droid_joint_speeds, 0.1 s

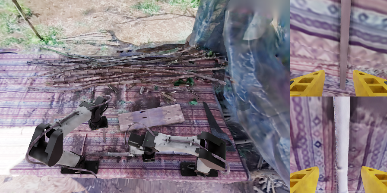R joints 74 97 64 -55 0 -20, 77 -44 50, -1 3 -100, 100 7 0, 54. L joints -22 87 52 -56 0 -35, 221 240 39, -2 0 -100, 22 -98 -1, 36. Camera -95 -19 957, 51 0 -86, 2 -100 1

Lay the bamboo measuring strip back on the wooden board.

[-0.01, 0.02, 0.01, -0.03, -0.01, -0.02, 0.42, 0.00, 0.00, 0.00, 0.00, 0.00, 0.00, 0.62]
